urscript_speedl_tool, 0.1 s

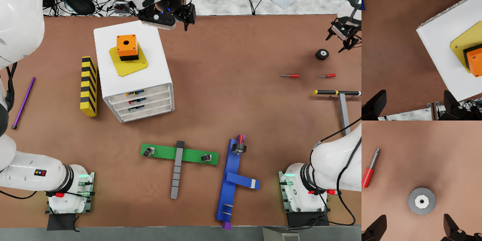R 814 945 787, 1 100 0, -50 0 86, 89. L -30 536 528, 5 97 23, -97 -1 24, 89. Camera 1039, 0 93 36, 100 1 0

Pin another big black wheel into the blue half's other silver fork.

speedl(in_tool([0.002, 0.003, -0.003, 0.00, 0.00, 0.00]), a=5) # right
rq_move(0) # right
speedl(in_tool([-0.002, -0.002, -0.003, 0.00, 0.00, 0.00]), a=5) # left
rq_move(1) # left
